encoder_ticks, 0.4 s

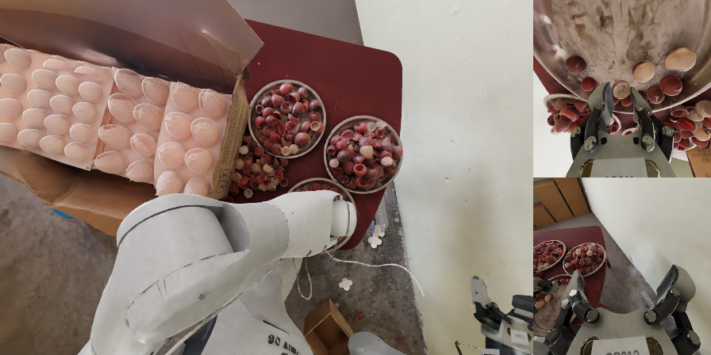R joints -80 -58 121 -130 -35 -8 79, 456 -350 297, 92 25 -29, 25 -97 -2, 126. L joints 154 90 -131 -93 50 -33 0, 388 -6 40, 5 -17 -98, -50 85 -17, 29. Camera 389 200 704, -3 -2 -100, 53 -85 0
1142,1393,3421,569,1653,1961,2952,126,3800,3067,555,992,2621,1670,2046,29

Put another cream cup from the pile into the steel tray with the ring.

1142,1393,3421,569,1653,1961,2952,126,3818,3075,561,1002,2626,1681,2041,42
